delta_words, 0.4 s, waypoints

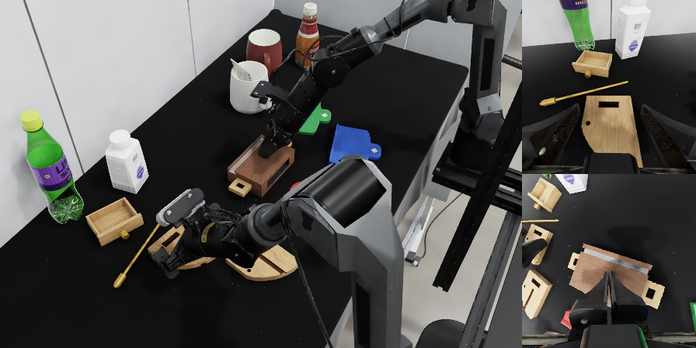R 9 735 780, -52 84 -12, 22 27 94, 0. L -148 758 573, -59 64 50, 65 0 76, 100. Camera 787, 0 72 70, 100 0 0

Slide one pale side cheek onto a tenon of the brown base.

R right 6 down 15 away 1 tipaway 1 ccw 1 tipright 2 L left 12 down 12 away 5 ccw 1
